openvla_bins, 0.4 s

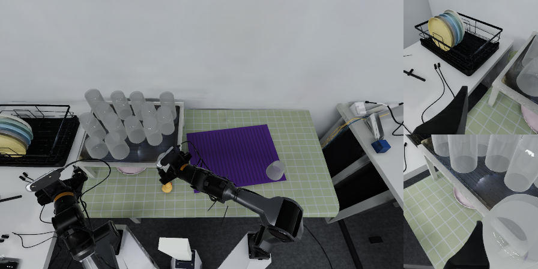R -133 107 872, -62 -12 78, 65 -64 42, 71. L -473 142 771, -54 -38 75, 80 -51 33, 91. Camera 1084, 2 -52 -86

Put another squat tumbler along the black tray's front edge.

76 114 140 125 157 177 129 128 128 128 128 128 128 232
